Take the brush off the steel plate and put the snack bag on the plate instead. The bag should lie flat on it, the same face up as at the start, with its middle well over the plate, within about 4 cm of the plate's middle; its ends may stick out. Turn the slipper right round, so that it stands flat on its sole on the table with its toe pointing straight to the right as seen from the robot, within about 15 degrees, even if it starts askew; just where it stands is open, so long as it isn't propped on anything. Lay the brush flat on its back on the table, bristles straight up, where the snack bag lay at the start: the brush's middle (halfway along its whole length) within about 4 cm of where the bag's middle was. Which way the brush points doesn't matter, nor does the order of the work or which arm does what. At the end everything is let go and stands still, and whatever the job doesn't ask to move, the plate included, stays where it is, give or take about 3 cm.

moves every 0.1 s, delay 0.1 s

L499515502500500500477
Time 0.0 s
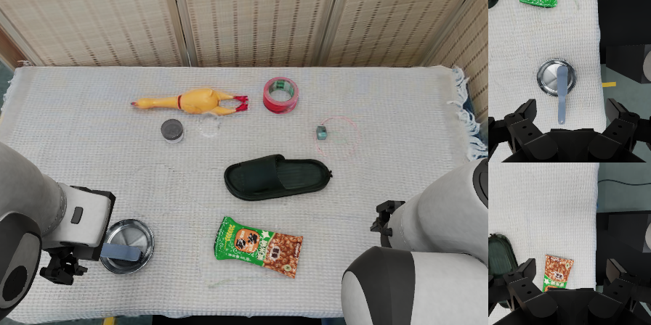C565 R555649278502600501497501400085e550564159 L431650281497600499492499400085e425564164

L498530503500501500477
L498535503500501499477
L497546502499501499492
L496550503
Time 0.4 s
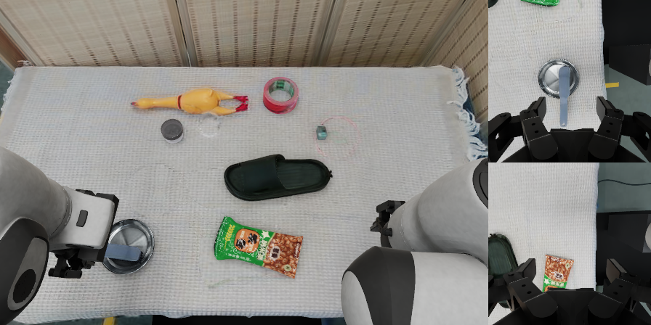C565 R555649278502600501497501400085e550564159 L431655282498600501492501400062e426564165

L495551504
L495553504
L494554505498502499500
L494553505498503499500
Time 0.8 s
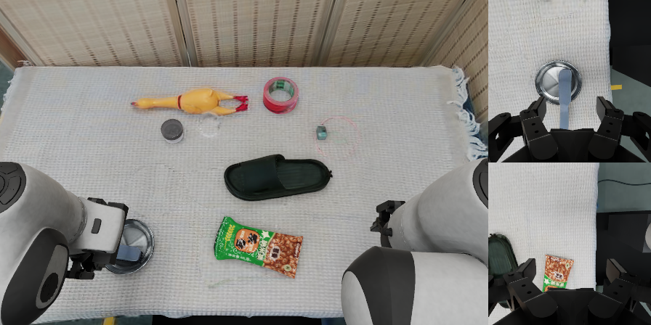C565 R555649278502600501497501400085e550564159 L430668283498600502492501400062e426561171

L493554505498503499500
L493554505498502499500
L493550504
L494540502
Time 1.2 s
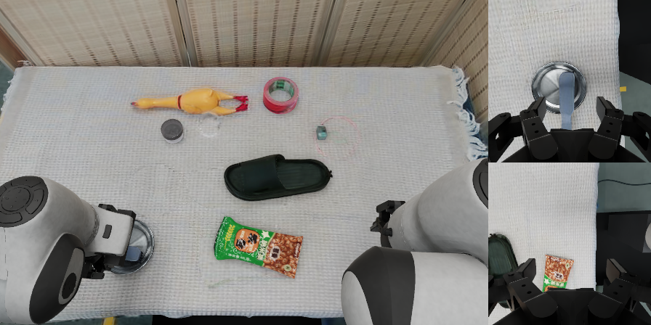C565 R555649278502600501497501400085e550564159 L429682285499600502491502400062e426558182

L494534502
L494529502498502500500
L494526502
L494524501
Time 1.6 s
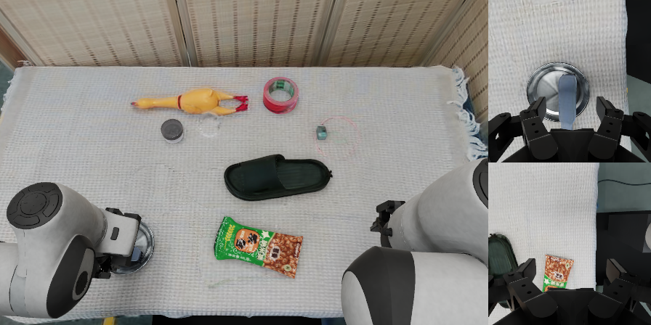C565 R555649278502600501497501400085e550564159 L429691286500600501490501400062e426557193

L495521500
L495518500
L495516500
L495516500
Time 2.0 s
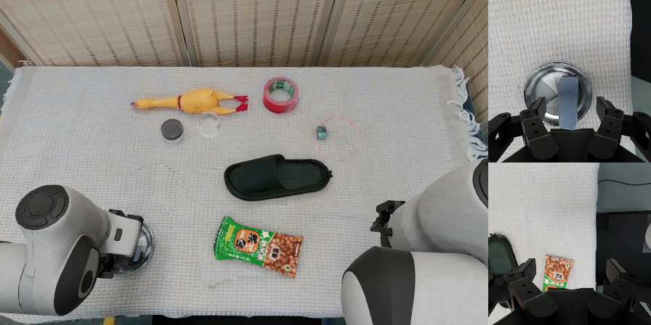C565 R555649278502600501497501400085e550564159 L429695286500600500490500401062e426556198

L495516500
L495516499
L495513499
L495511499
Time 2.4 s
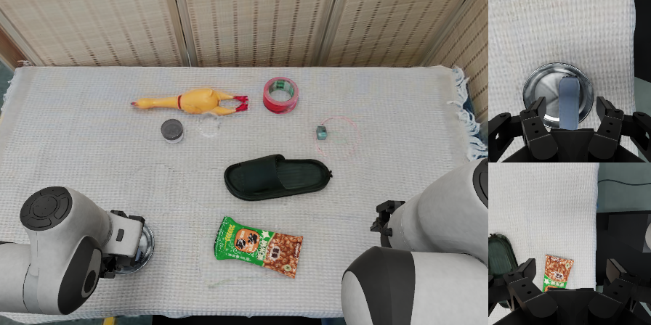C565 R555649278502600501497501400085e550564159 L429698287500600500490500401062e426556201

L495508499
L495507499
L495506499
L495506499
L495506499
L495506499
L495506499
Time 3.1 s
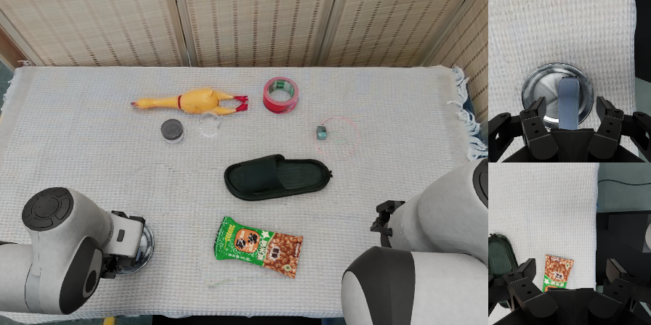C565 R555649278502600501497501400085e550564159 L429699287500600500490500401062e426557202

L496506499
L497505499
L499503499
hold
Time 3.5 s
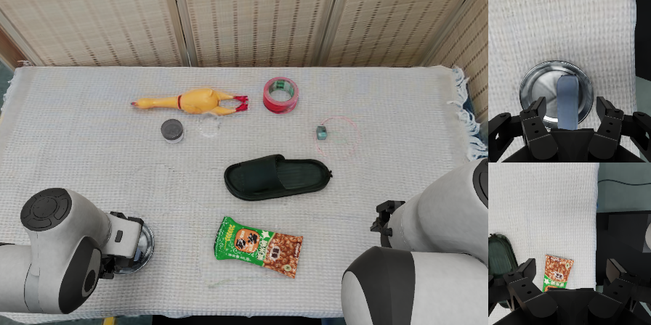C565 R555649278502600501497501400085e550564159 L427700286500600499489499401062e426557204

hold
hold
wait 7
L500512502
L499525504
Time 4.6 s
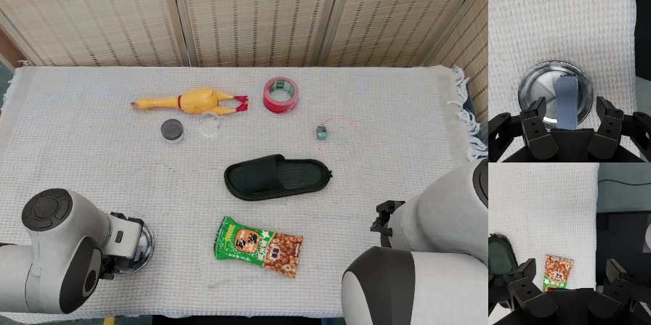C565 R555649278502600501497501400085e550564159 L427701286500600499489499401062e426557205

L499538503
L499548500
L499543498
L499534498
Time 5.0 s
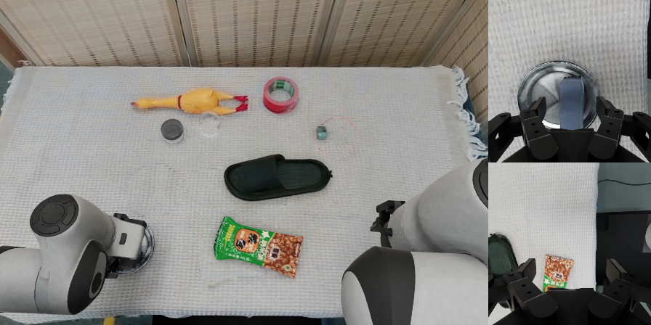C565 R555649278502600501497501400085e550564159 L427708288500600501489501401062e427558213

L500521500
L500510503
L500504504
L500502504
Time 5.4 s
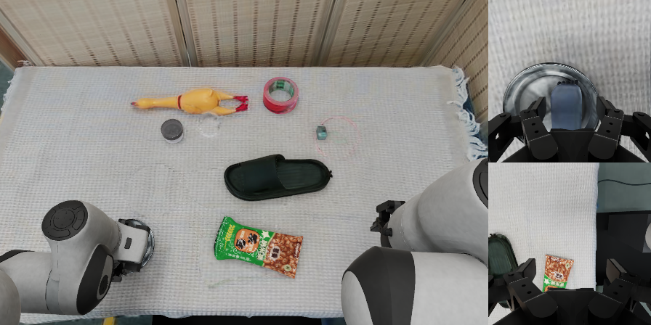C565 R555649278502600501497501400085e550564159 L427714287500600500489500401062e427560221

L500503502500499499460
L500503501500499499460
L500503501500499499460
L500503501500499499460
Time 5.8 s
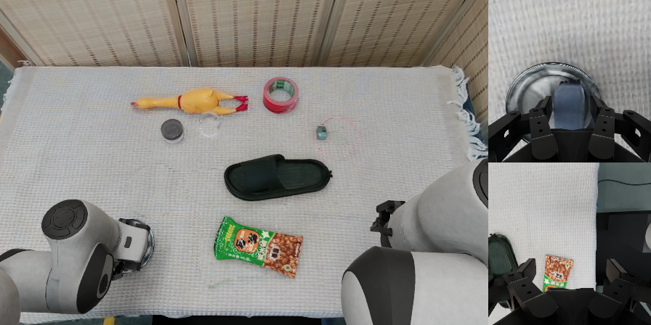C565 R555649278502600501497501400085e550564159 L427714287500600500488500401040e427560221

L500503500499499499467
L500504500499499499468
L500504500499499499468
L500503500499499499468
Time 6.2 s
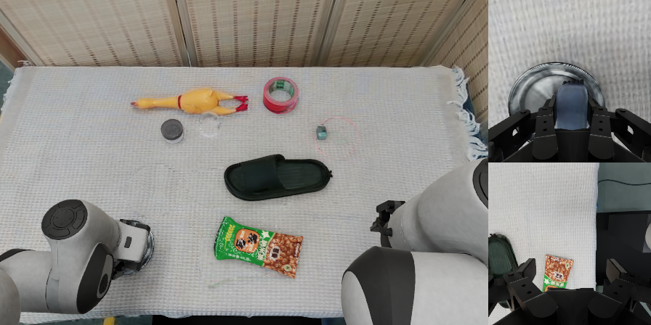C565 R555649278502600501497501400085e550564159 L427714287500600501488500401032e427560221

L500504500
L500504500
L500504500
L500504500
L500503500
L500502500
R497501502500500502500 L500492500
R494502503500500505500 L501482500
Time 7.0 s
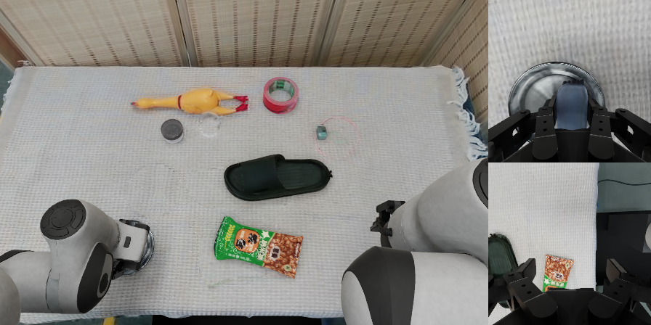C565 R555649278502600501497501400085e551564159 L427714287500600501488501401032e427559221

R488504507501499510479 L501467500
R482505511501498515479 L502453499
R481507513501498516481 L503449499500499498490
R476510516501497519500 L510445499501499493490
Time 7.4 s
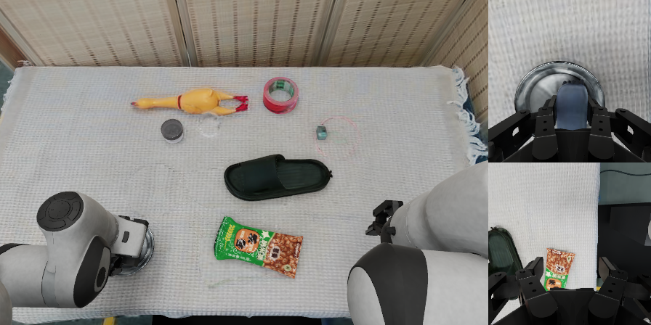C565 R553649279494600502496502400066e552564159 L427708289500600499488499401032e427558216

R472513520501497523500 L516446499501499488490
R468515523501496526500 L527453500500500482490
R468516525501496527500 L535459503500500477490
R468516526501496527500 L541464505500500474490
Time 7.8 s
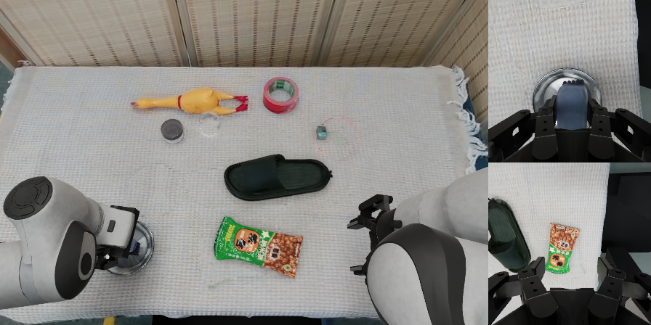C565 R544650282471596504498504400064e556563163 L431695290512599500489502401032e425557203

R468515526501496527500 L543467506499501473490
R468514527501496526500 L544468507499501472490
R469513528501496526500 L544467507499501472490
R470513528502496526500 L544466508499501471490
